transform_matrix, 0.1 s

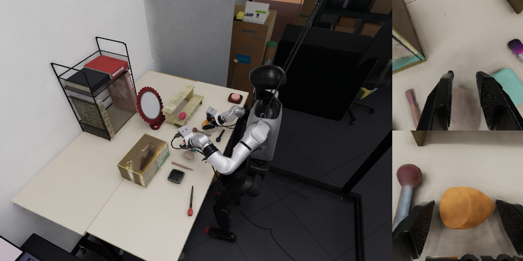R 308 -91 15, 79 -1 -61, -1 -100 0, 69. L 343 148 66, 62 -32 -72, -45 -89 1, 26. Camera -14 859 974, 26 -65 -71, -93 -37 0
right matrix: 0.611 -0.010 0.791 0.308 -0.004 -1.000 -0.010 -0.091 0.791 0.003 -0.611 0.015; gripper: 0.069
left matrix: 0.645 -0.448 0.619 0.343 -0.315 -0.894 -0.318 0.148 0.696 0.010 -0.718 0.066; gripper: 0.026

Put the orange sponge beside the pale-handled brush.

right matrix: 0.612 -0.010 0.791 0.308 -0.003 -1.000 -0.010 -0.092 0.791 0.004 -0.612 0.015; gripper: 0.072
left matrix: 0.644 -0.447 0.620 0.344 -0.314 -0.894 -0.318 0.148 0.697 0.010 -0.717 0.066
